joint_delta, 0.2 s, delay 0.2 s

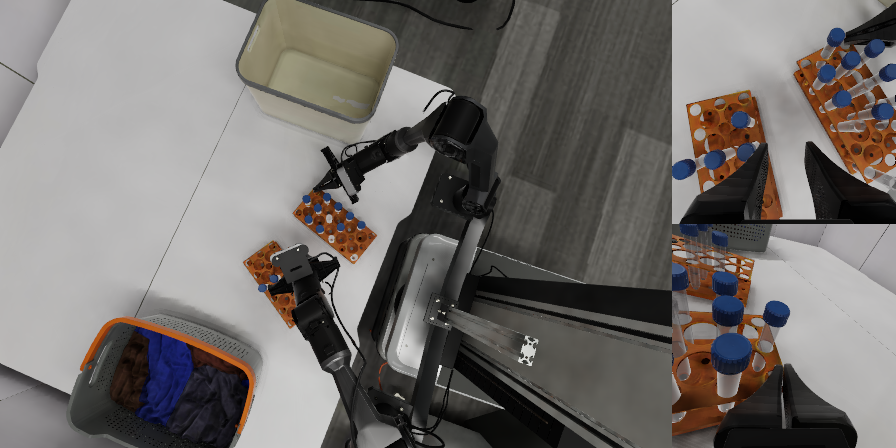R joints -3 115 -37 -58 -57 -4, 384 -178 71, 62 67 -40, 78 -55 28, 0. L joints -39 102 -75 -7 40 10, 341 22 159, 34 -33 -88, -70 -71 0, 31. Camera 270 8 1033, 3 -12 -99, -92 -39 1

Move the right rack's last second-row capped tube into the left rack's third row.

R499506505497511501500 L400521470525505454499
